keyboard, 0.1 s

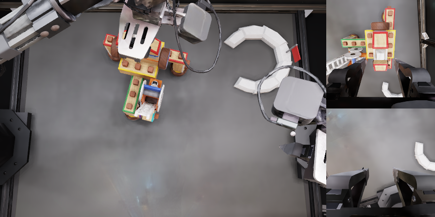R 219 425 14, -25 97 2, 38 8 92, 39. L -41 475 215, 0 100 1, 25 -1 97, 55. Camera 712, 0 99 14, 100 0 0

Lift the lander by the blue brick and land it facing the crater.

R> x1 L> f5
